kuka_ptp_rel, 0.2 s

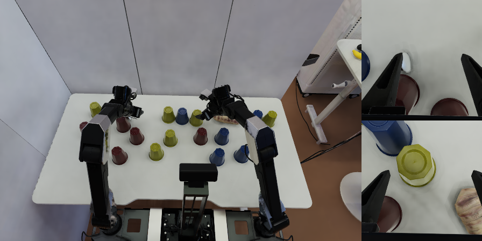R joints 24 131 -114 32 14 -17, 483 -72 96, 47 47 -75, 72 -70 2, 96. L joints -6 118 -91 23 -6 8, 483 265 87, 58 -17 -79, -28 -96 0, 71. Camera -149 50 962, 55 -1 -83, 1 -100 2

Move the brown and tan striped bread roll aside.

R: PTP_REL {A1 -3.99, A2 -0.57, A3 1.51, A4 0.55, A5 5.62, A6 -8.56}
R: GRIP(96.6)
L: PTP_REL {A1 1.74, A2 -3.86, A3 7.03, A4 -6.48, A5 -1.62, A6 0.96}
L: GRIP(71.7)
